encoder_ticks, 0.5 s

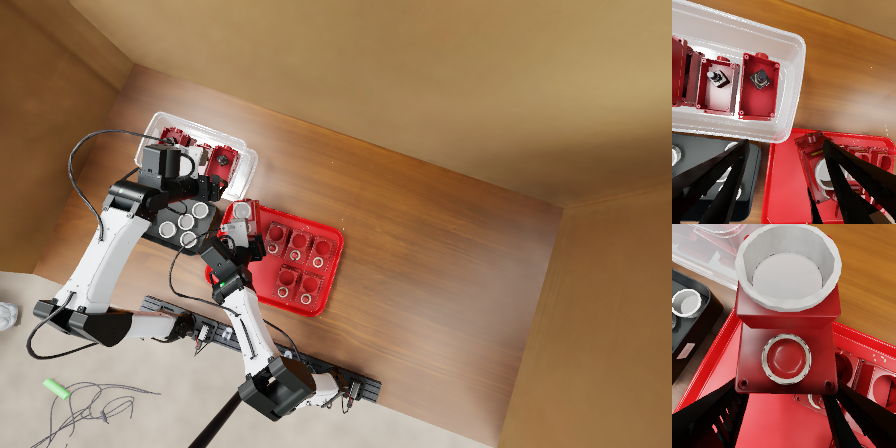R joints 55 118 87 -27 18 24, 324 142 85, 52 24 -82, 44 -90 1, 67. L joints 5 104 94 -56 5 -8, 434 264 183, 40 -8 -91, 17 -97 16, 78. Camera 365 -132 944, 10 4 -99, 34 -94 0
2679,3395,3038,1736,2256,2319,67,2108,3233,3119,1409,2109,1952,78

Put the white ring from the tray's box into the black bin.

2785,3367,2981,1748,2343,2458,26,2038,3185,3152,1297,2039,1836,78
